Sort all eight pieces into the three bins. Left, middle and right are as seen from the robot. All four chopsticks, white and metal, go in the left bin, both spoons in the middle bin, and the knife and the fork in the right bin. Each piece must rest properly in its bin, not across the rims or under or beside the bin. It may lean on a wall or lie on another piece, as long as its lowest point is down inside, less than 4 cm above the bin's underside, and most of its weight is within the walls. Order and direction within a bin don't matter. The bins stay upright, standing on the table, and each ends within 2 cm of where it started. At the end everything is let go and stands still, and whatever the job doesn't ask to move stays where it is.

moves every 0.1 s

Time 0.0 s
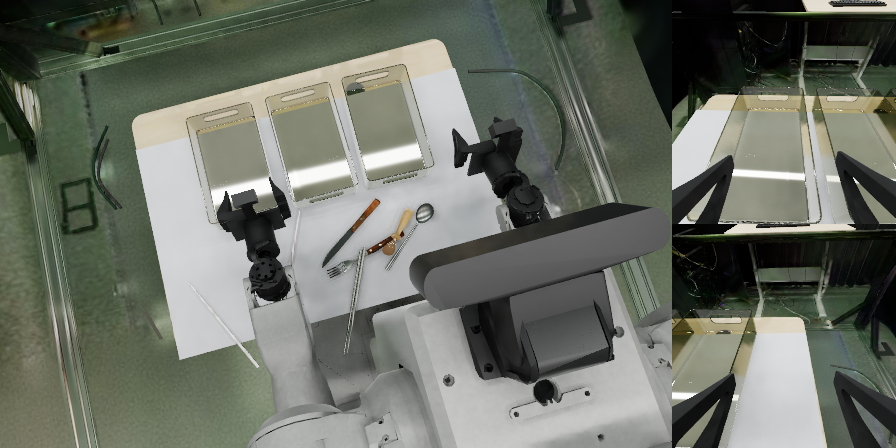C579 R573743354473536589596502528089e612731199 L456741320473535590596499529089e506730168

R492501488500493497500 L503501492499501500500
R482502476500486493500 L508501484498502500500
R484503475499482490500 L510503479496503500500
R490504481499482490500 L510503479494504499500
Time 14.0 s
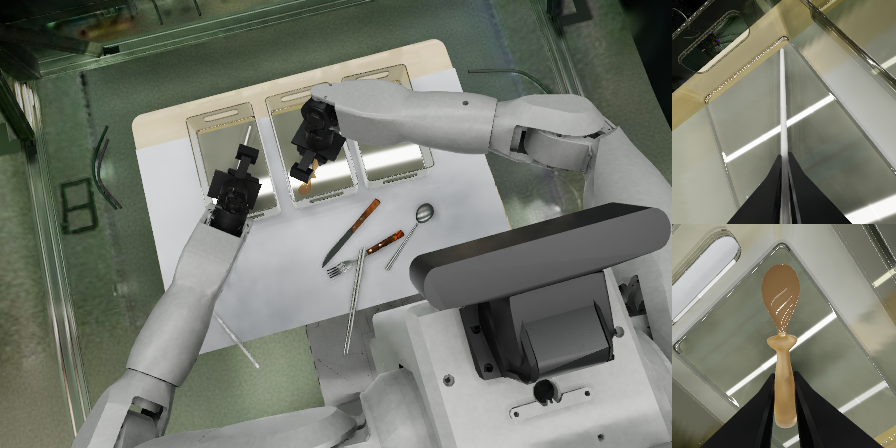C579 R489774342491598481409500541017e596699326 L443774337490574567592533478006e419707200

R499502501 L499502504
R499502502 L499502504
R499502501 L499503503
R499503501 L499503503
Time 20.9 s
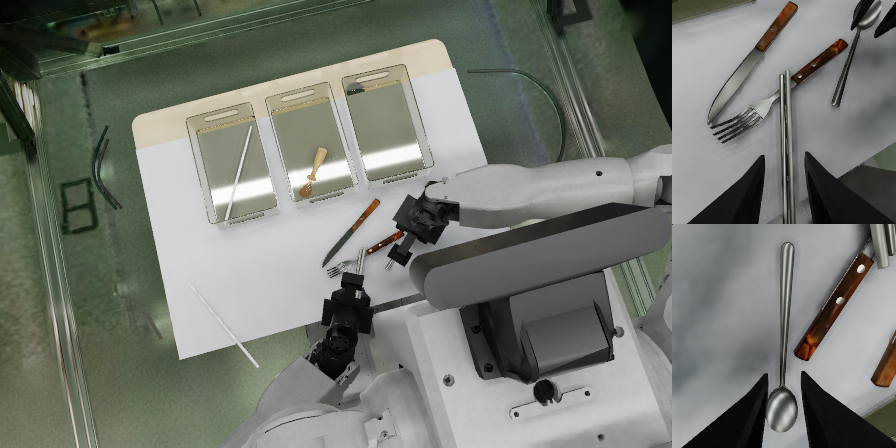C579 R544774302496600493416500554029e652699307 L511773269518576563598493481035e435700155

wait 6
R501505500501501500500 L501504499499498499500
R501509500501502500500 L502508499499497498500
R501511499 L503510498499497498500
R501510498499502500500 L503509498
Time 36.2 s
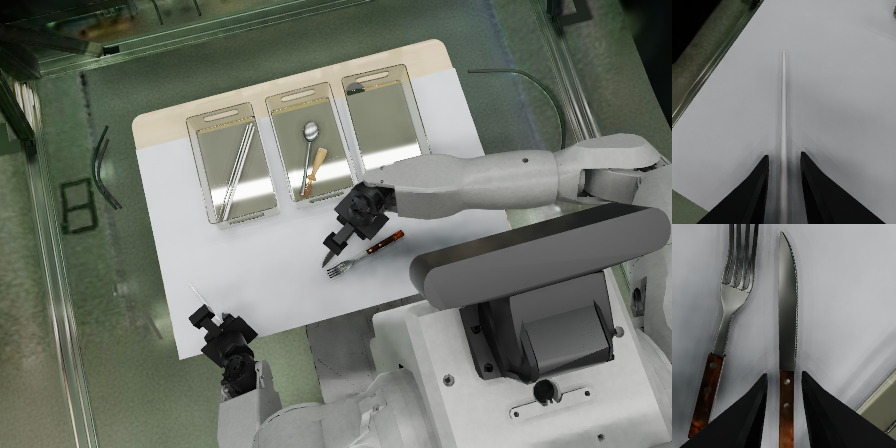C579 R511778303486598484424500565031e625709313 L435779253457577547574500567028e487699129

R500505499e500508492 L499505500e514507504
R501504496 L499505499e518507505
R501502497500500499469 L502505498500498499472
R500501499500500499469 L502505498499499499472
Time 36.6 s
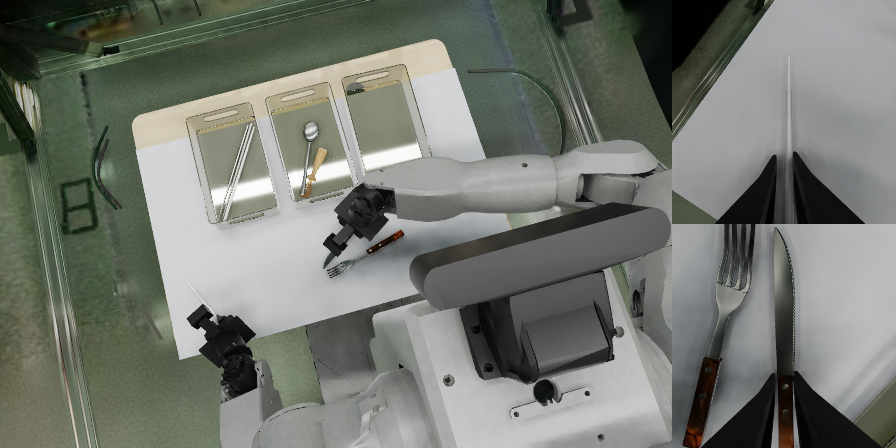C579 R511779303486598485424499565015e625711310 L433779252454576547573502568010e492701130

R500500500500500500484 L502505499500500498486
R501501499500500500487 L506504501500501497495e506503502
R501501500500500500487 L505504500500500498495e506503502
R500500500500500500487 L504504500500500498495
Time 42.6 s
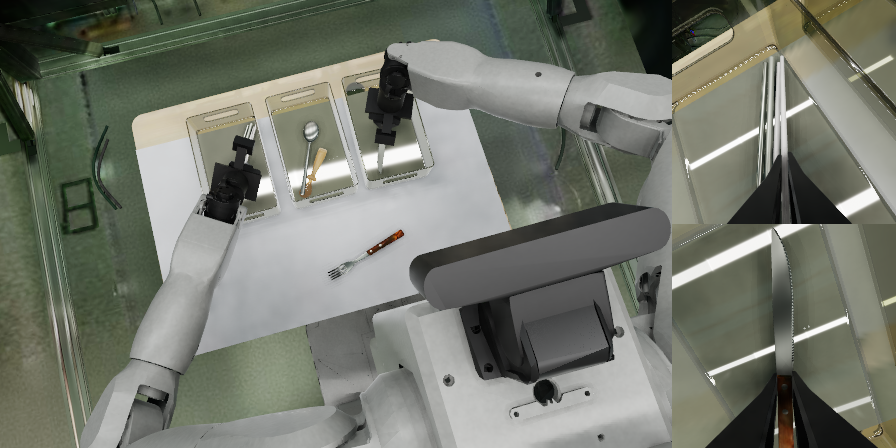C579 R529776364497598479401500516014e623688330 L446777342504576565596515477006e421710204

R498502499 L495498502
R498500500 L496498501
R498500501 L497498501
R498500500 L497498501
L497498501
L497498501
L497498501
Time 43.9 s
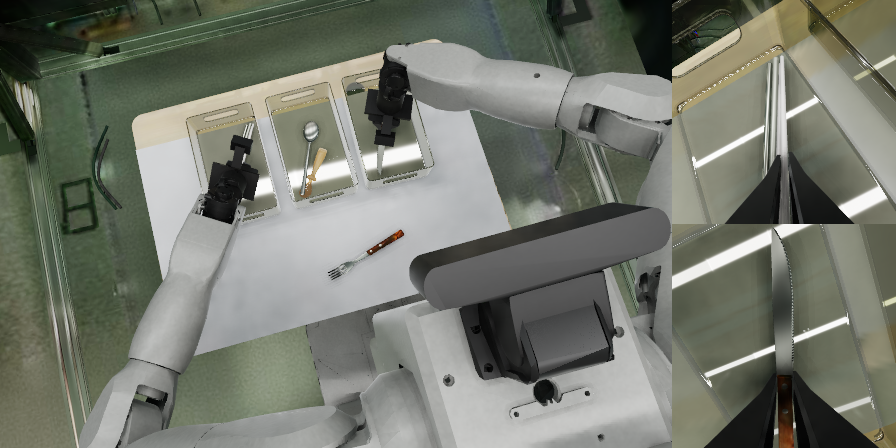C579 R529777364496598479401500515019e623689330 L445776342502576565596517477012e421710204

R500500500500500500512 L500499500500500500510
hold
hold
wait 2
R500486493500501500500 L500495500
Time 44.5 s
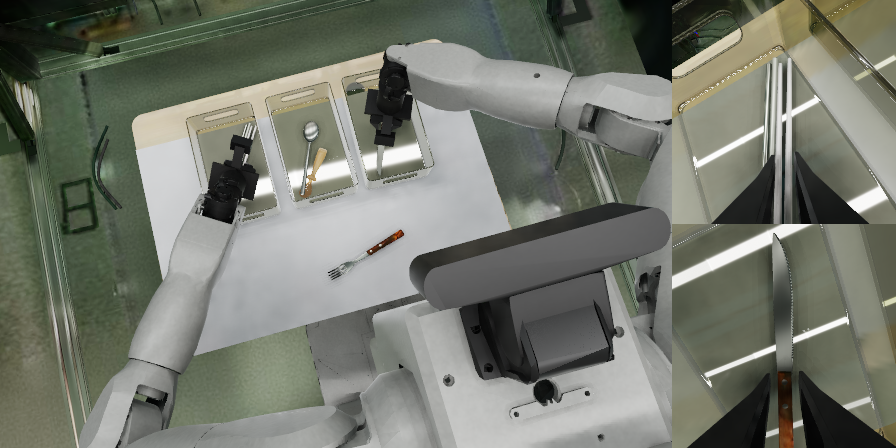C579 R529776363496598479401500516026e623689330 L445776342502576565596517477017e420710204

R501473486500503500500 L500490500
R502465483500503500500 L500487500
R505476494 L500491500
R505479491500506500500 L501492499
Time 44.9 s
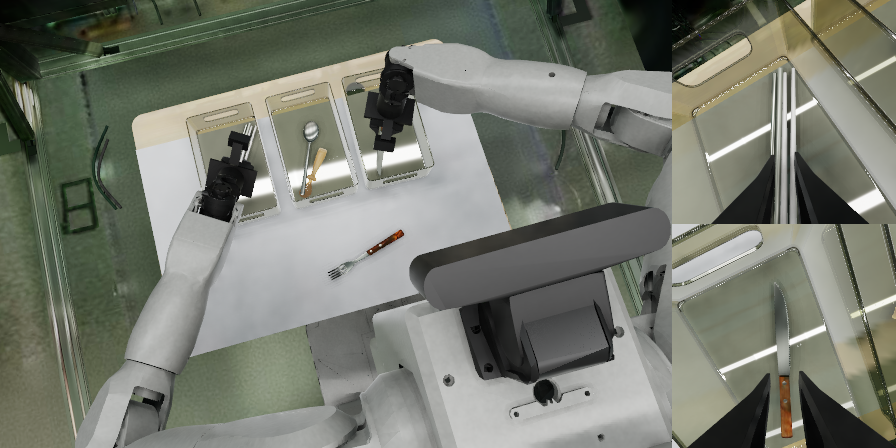C579 R528766357495598480402499519026e628686330 L444772343502576565596517477017e419708204

R504476482498511500500 L501490499
R503471475498511501500 L501486500e490490501
R504483485499507500500 L499491499e490490502
R504487481499508499500 L498490499
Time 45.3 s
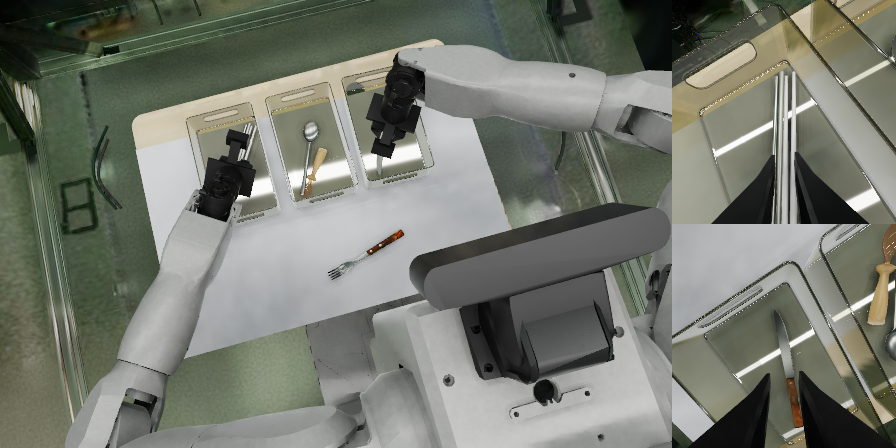C579 R528758351491597479405498530026e634684329 L444769342502576565596516478017e417706204

R503484475499511499500 L500488500
R502479466498512500500 L503487499
R503487479498508500500e512504493 L501491500
R502493478499508500500e510507491 L499491499e491490501
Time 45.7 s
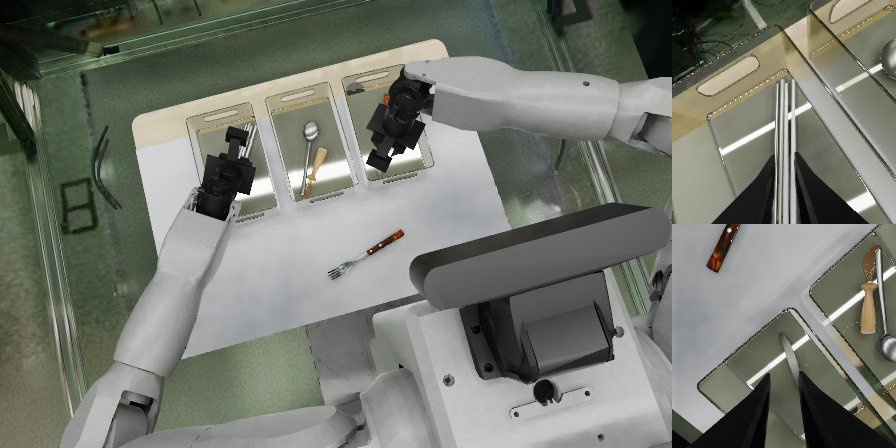C579 R527751341488597480411499545026e638685326 L444764342502576565596517478017e416704203

R501496470499511500500 L500490498e489488501
R500494460499511500500 L499484499
R500497475499507500500 L500490500
R499504477499507499505 L502492499
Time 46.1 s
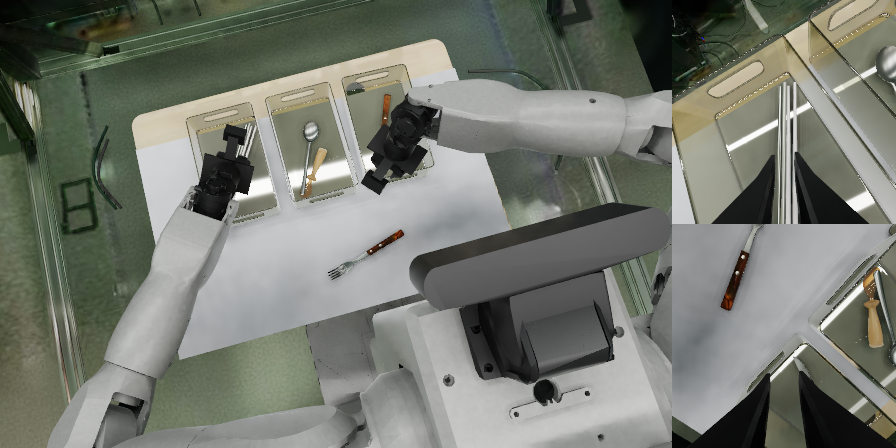C579 R527749329486597480416500555026e641688323 L444761342502576565596517477017e413701204

R498511474500511499505 L501490498
R495513464499512500500 L501486498e490487501
R499511472498507499500 L499491498e489486502
R499515476499507499500 L498490499
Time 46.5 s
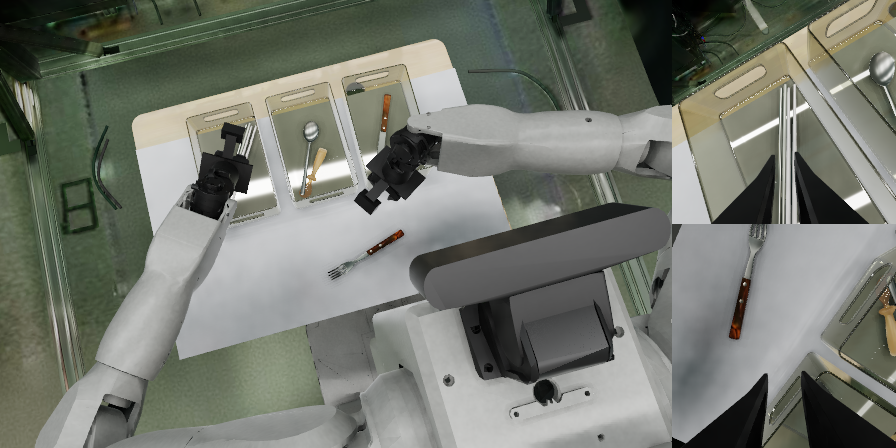C579 R526754318484597482426501568030e642693319 L444756341502576565596517478017e410698204

R495518477501511499500 L499488499
R493521470500512500500 L504487497
R496515473498506500500e498522482 L503492498
R498516474499507499500e498523479 L500491498500500500532e490486501
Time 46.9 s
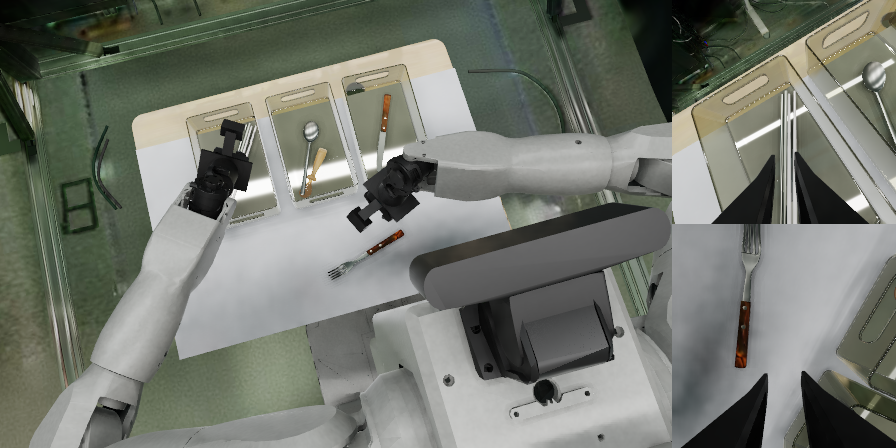C579 R524760310482597485435500576030e641699314 L445752341502575566596517477017e409696204

R496518474500511499500 L501490496500500500532e488483501
R495520468500511499500 L499486497500501500519
R497515473499506499500 L497487500
R498512478498504500500 L499491499501500500532
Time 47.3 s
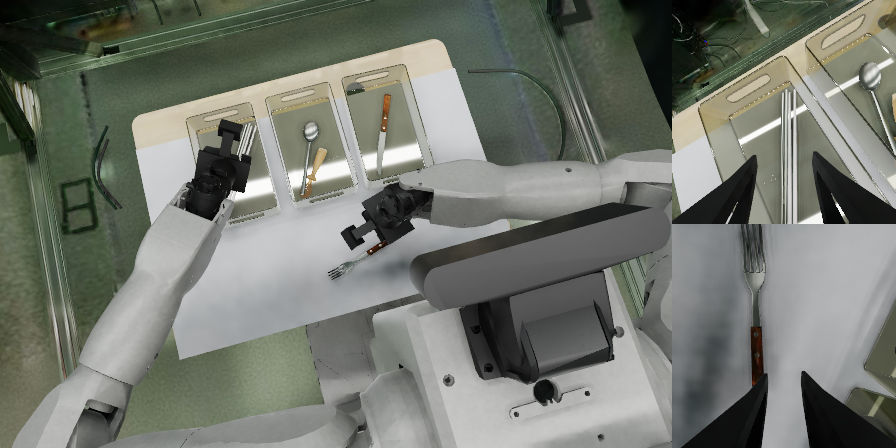C579 R523767301482598489446499584030e640710304 L445749339502576565596517478055e406691204

R498511482499503500500 L502494497500500500531
R499513479499503499500e496532456 L503495497500500500518e493489502
R499513476498502499500e496527460 L501495498e492487503
R498511477497502500500e496521468 L499494499
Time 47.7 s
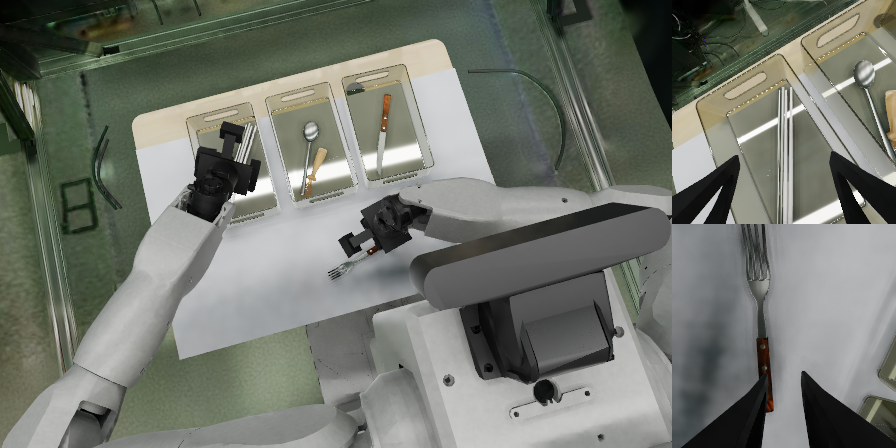C579 R522771297482598491450499587030e639719291 L446748338502576565596516478079e404688204

R498508483 L498492501
R500505490 L500495500
R499503496500501500500e497510483 L501497499
R499503495e496513477 L501497499e494491503
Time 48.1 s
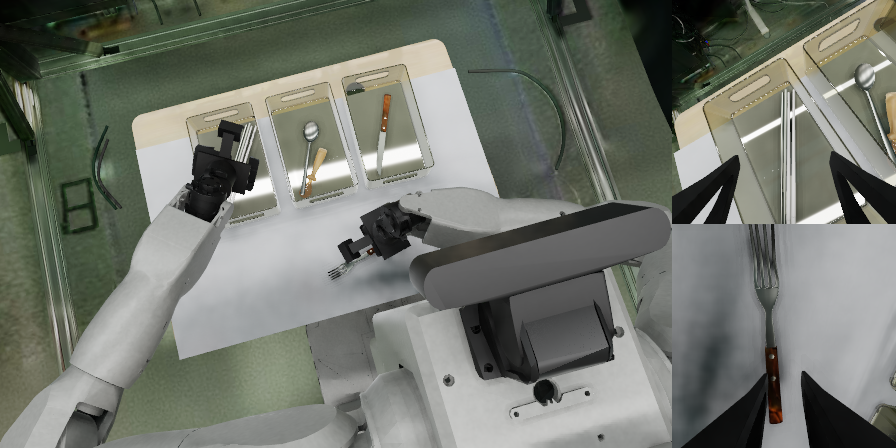C579 R521772295481598492451498587030e639723285 L445746338502576565596517478079e403687204

R499506486499501499500 L501497499e494489503
R500505485 L499495501
R500501496e498506488 L499496502
R500499502e499505489
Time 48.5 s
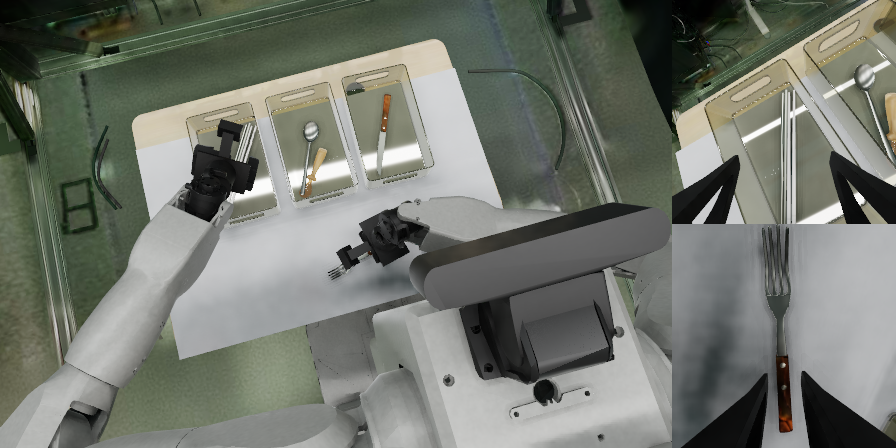C579 R521774292483598491451500587030e637725280 L445746338502576565596517478079e402685205

hold
R501502493
R501501497
hold
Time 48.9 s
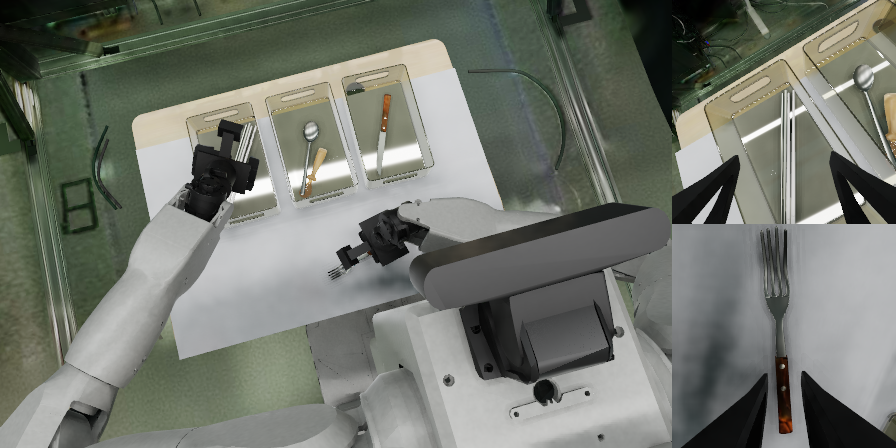C579 R521774291482598491452499588030e637726278 L446746338502576565596517478079e402685205

hold
R501505499499499500500
R501509498499497500500
R501510498500497500500e498507482
R501508499e497509478
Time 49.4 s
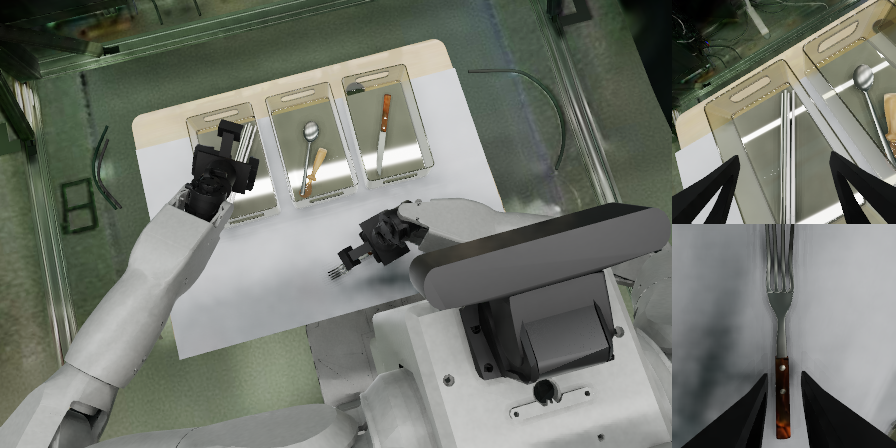C579 R522776292482598491449499586030e637727276 L446746338502576565596517478079e402685205

R500508494499498501500
R500509492
R500509498
R499505500e495507483
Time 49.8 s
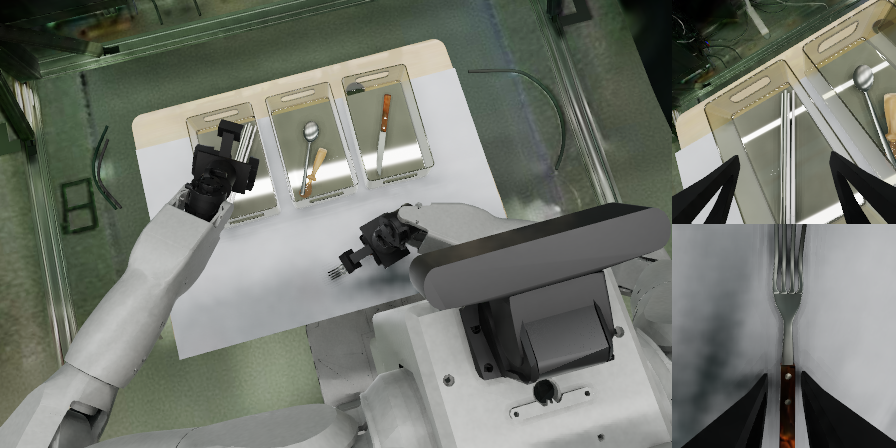C579 R522779291482598489447500585030e637729271 L446746338502576565596517478079e402685205

R499502500e494508481
R498502496
R499503494499500499470
R500501500500501499470
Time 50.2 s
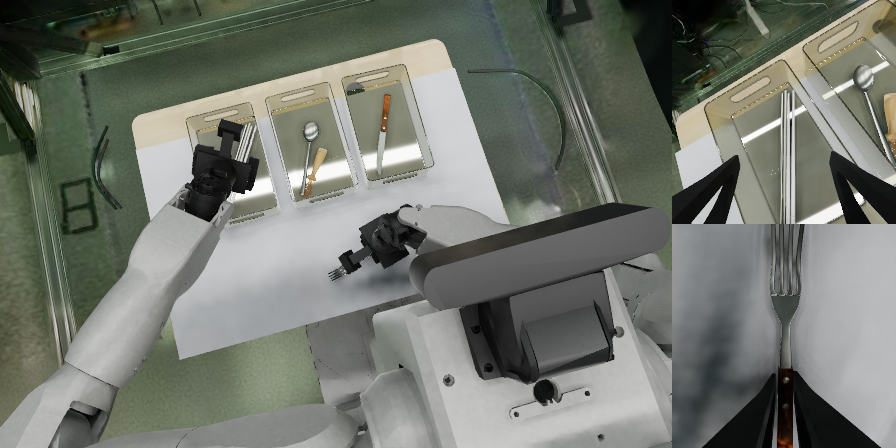C579 R522779290482598489447500585014e635731267 L446746338502576565596517478079e402685205

R500501500500500500485e497503490
R500501500500500500488e497503490
R499501499500500500488
R500501498500500500488
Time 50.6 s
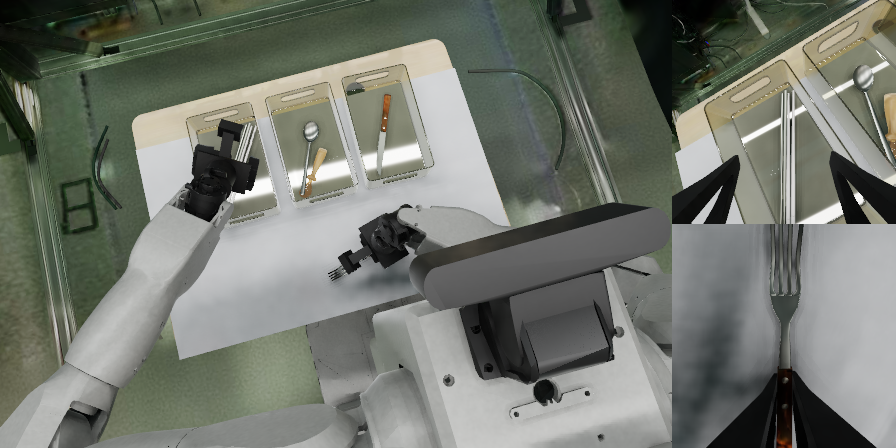C579 R521779290482598489447500585013e635731265 L446746338502576565596517478079e402685205

hold
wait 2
R501478504499497501490
R502456508499494501490
R501444523500488503490
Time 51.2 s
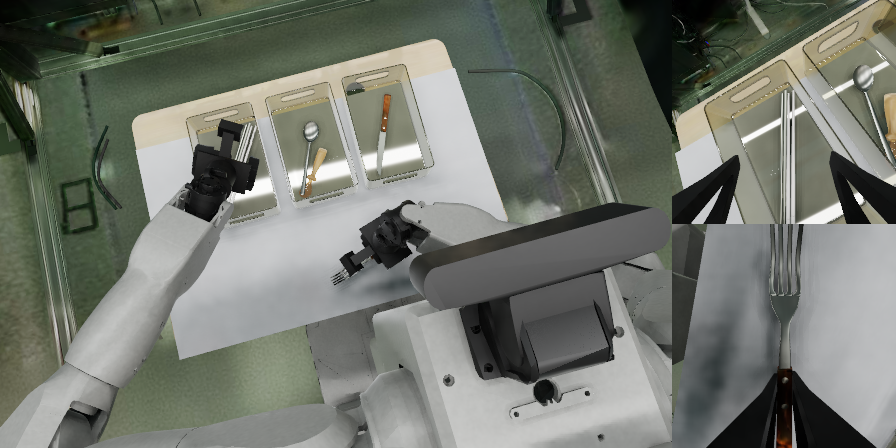C579 R522770289483597484441503581013e635730270 L446746338502576565596517478079e402685205

R502446537500484505490
R505455546500483503490
R506461549501482502490e503472560
R504471546501485502490e504469558
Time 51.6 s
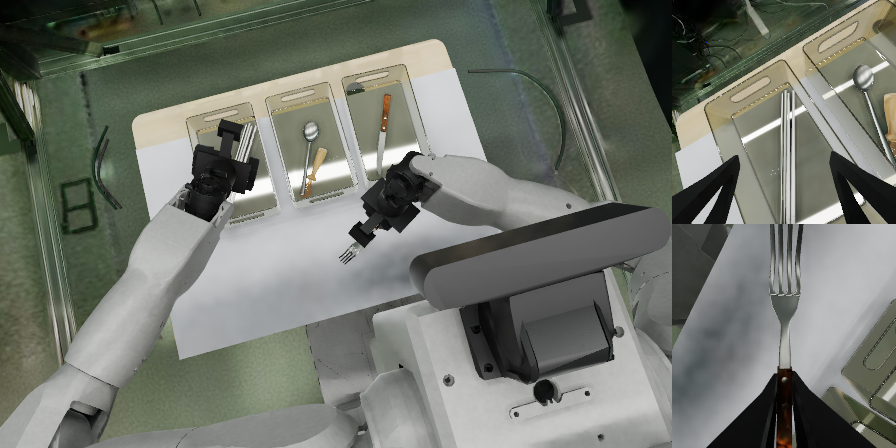C579 R523754303482596478425501566013e634724286 L446746338502576565596517478079e402685205

R506476547501485501490e505467555
R506477551502486501490e503467550
R504483538503491501490e504472538
R503487536503491500490e503474534
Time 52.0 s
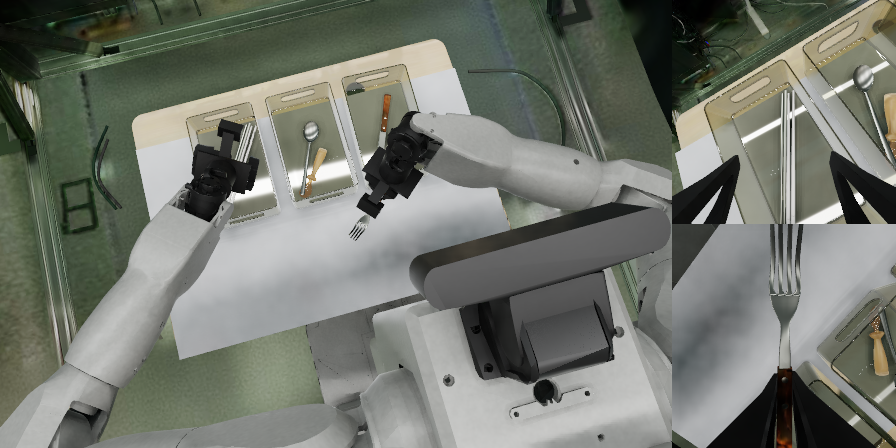C579 R524748316485596476416500555013e635714301 L446746338502576565596517478079e402685205

R505490538502489500490
R505491542502489500490
R503492528502494500490e503475525
R502494527502494500490e503471528
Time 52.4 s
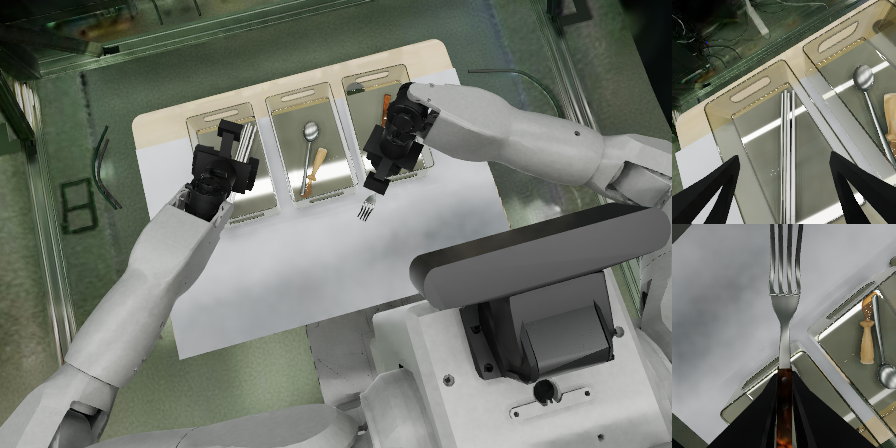C579 R525746327488596475409500542013e635707310 L446746338502576565596517478079e402685205

R505495536503490499490
R505495548504489500490
R502495530503494500490e499476521
R502500524502494499490e499475521
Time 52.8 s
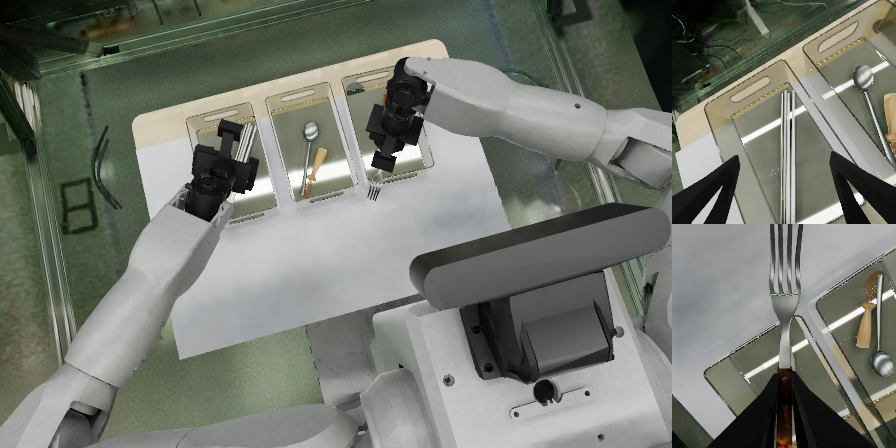C579 R527747339493597476404500528013e634698319 L446746338502576565596517478079e402685205

R502501532503491500490
R503501546504490500490
R501499529503494500490e495481516
R499505522502497500490e495482514
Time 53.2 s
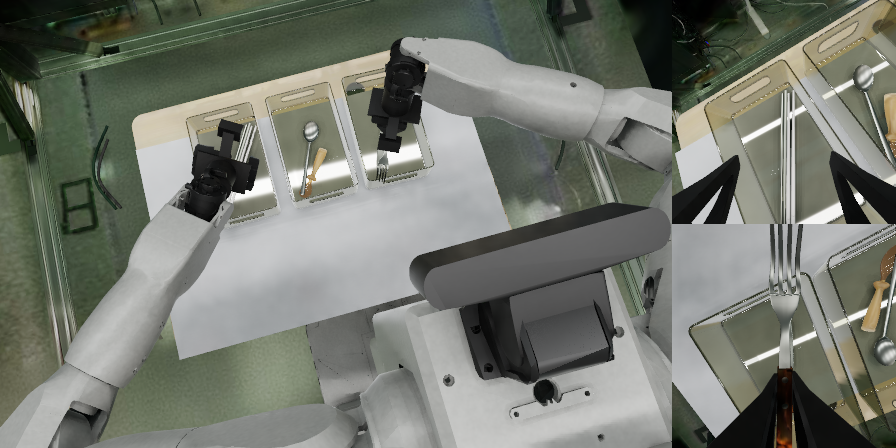C579 R529750350497597478402501517013e632692325 L446746338502576565596517478079e402685205

R499510527501497501490
R502514539502498500490
R502509523
R498513515e494493507
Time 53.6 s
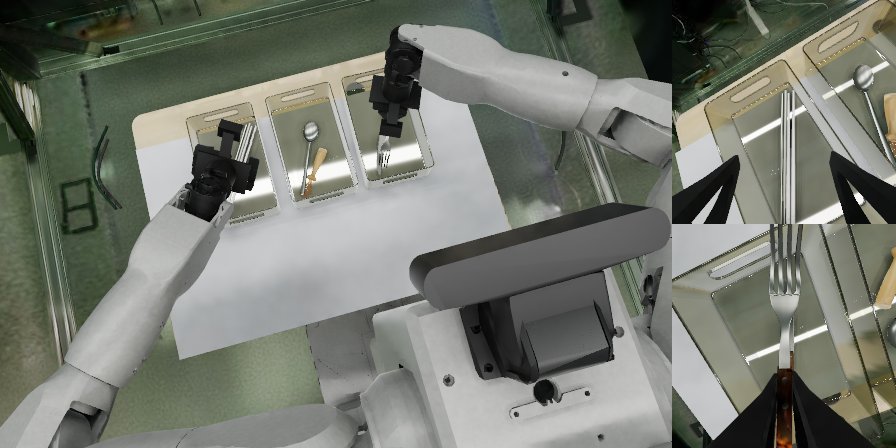C579 R530755361497598479401501516013e629690327 L446746338502576565596517478079e402685205

R497522515e491495506
R500525521
R499514516
R498515505
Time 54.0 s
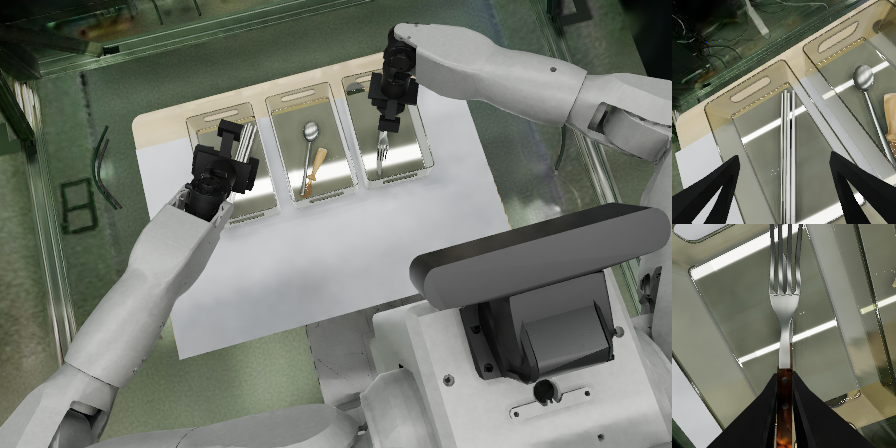C579 R530763367497598480401500516013e626690328 L446746338502576565596517478079e402685205

R497516501
R498518500
R500515500
R499510501
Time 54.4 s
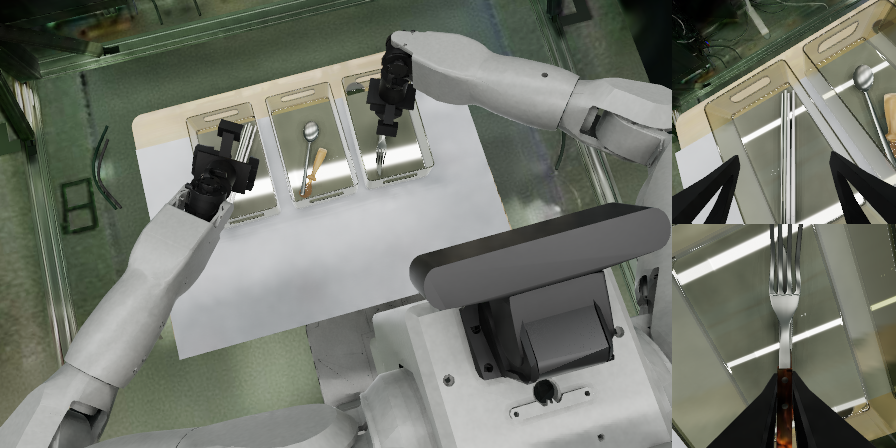C579 R530770367497598479401500516013e624692327 L446746338502576565596517478079e402685205

R498507501
R498507501
R499508500
R499508500
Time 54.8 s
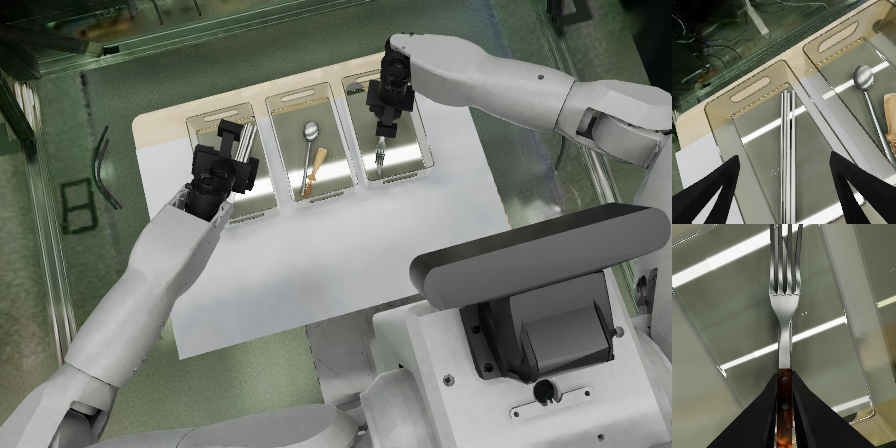C579 R529772367497598480401500516013e623693327 L446746338502576565596517478079e402685205

R499507500
R498504500
hold
hold
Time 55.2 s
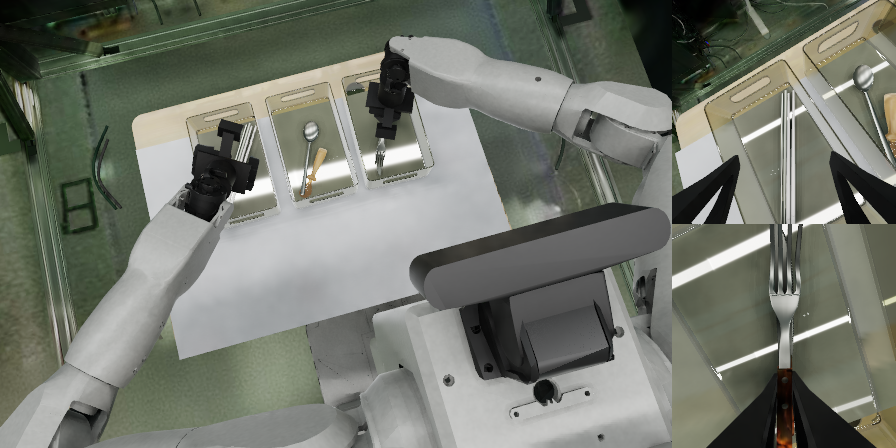C579 R529774367497598479401500515013e622694327 L446746338502576565596517478079e402685205

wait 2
R499499501500500501514
R499499501500500501512
R500500500500500500511
hold
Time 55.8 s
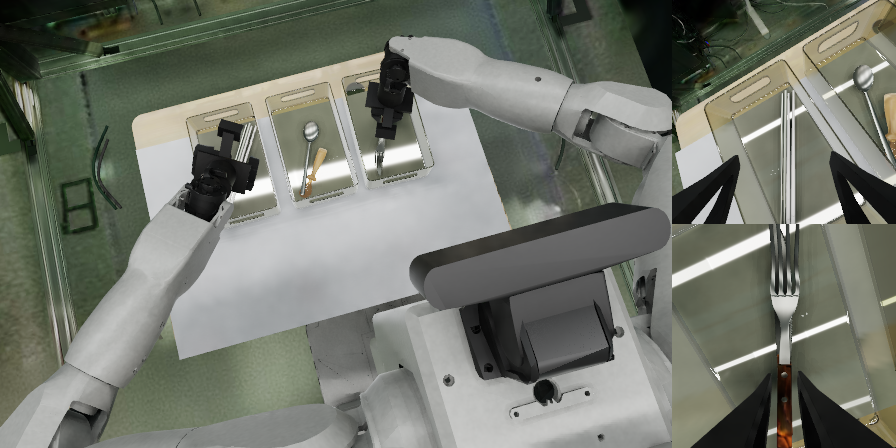C579 R529774367496598480401500515024e622693327 L446746338502576565596517478079e402685205

hold
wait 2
R501479500
R501459499
R500446497
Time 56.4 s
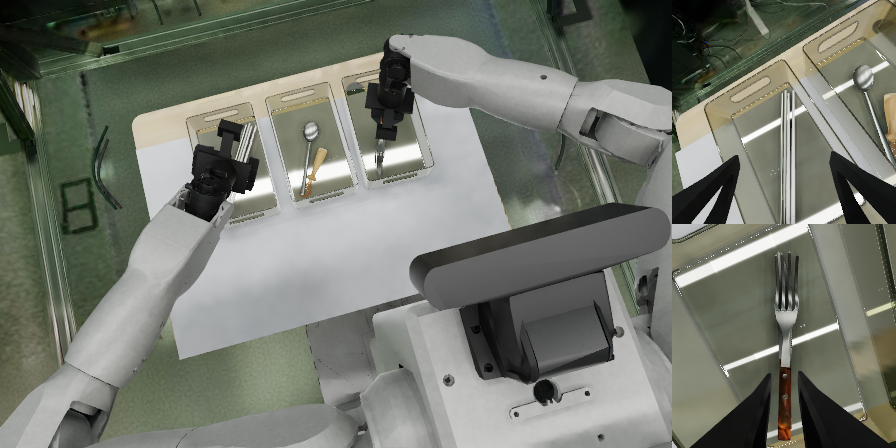C579 R529766364497598478401500514024e625691328 L446746338502576565596517478079e402685205

R503442502
R505446496501500500540
R507450489501500500540
R505471493500501500540
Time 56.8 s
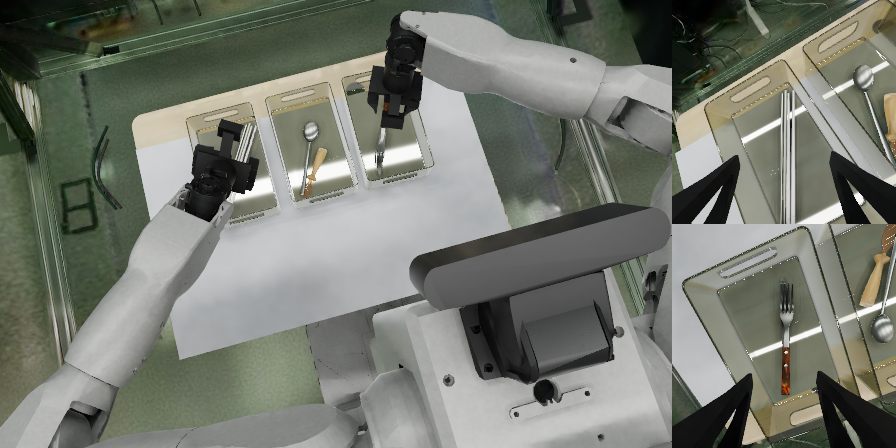C579 R530746362496598479401499514064e630685330 L446746338502576565596517478079e402685205

R503490499500501500523e506488504
R503499503500501500511e503492504
R502499501
R501497503
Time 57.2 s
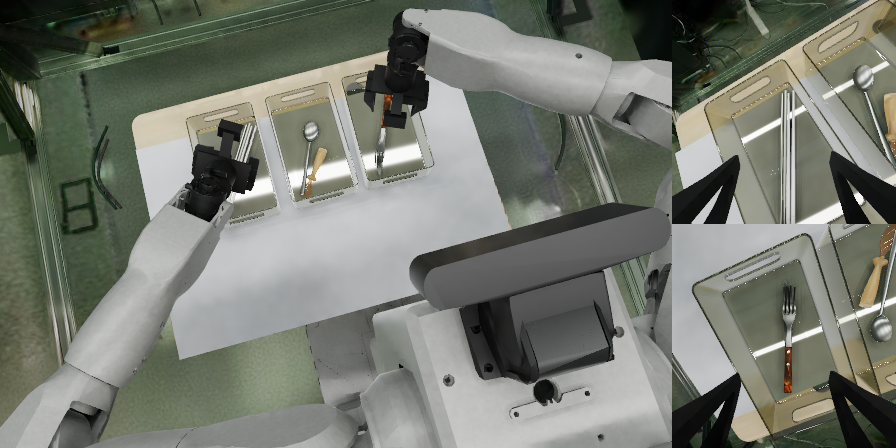C579 R530745362497598479401500515080e631682331 L446746338502576565596517478079e402685205

R501499501
hold
hold
hold
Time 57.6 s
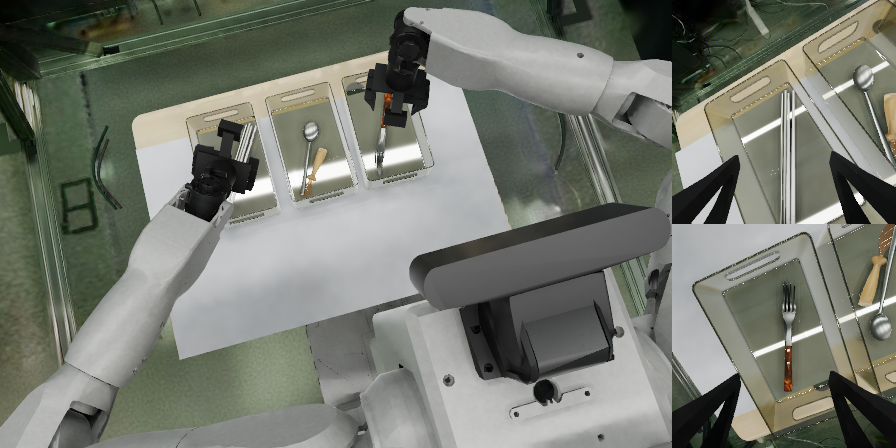C579 R531745362497598479401500515080e632682331 L446746338502576565596517478079e402685205

hold
hold
hold
hold
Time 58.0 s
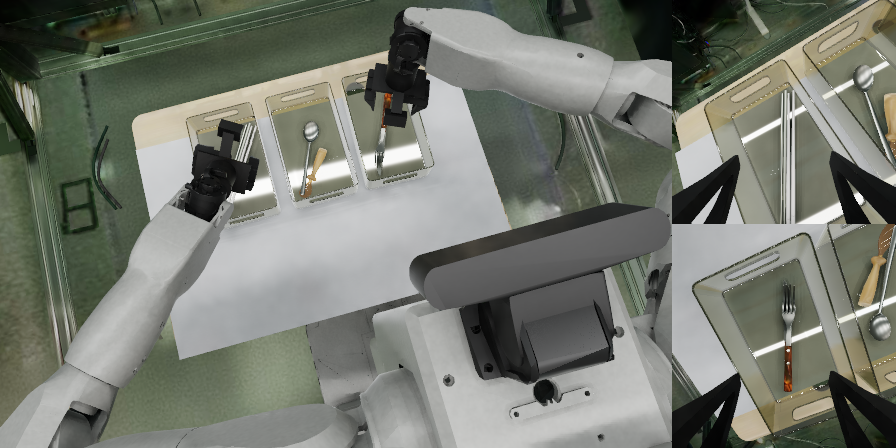C579 R531745362497598479401500515080e632682331 L446746338502576565596517478079e402685205

hold
hold
hold
hold
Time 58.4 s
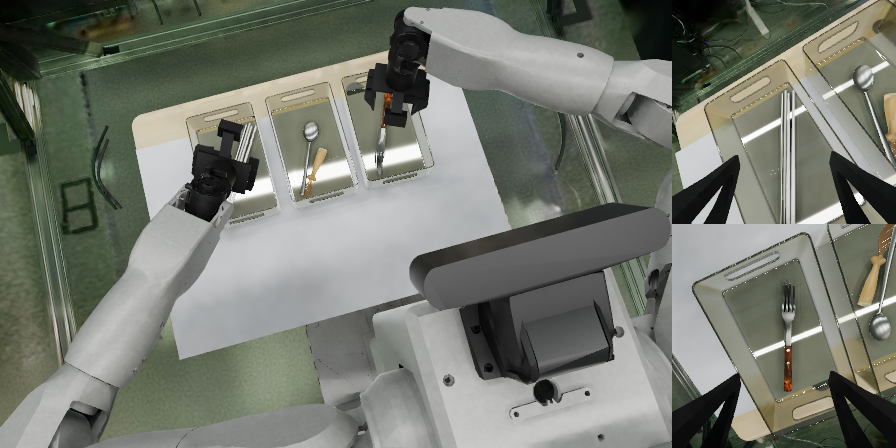C579 R531745362496598479401500515080e632682331 L446746338502576565596517478079e402685205

done
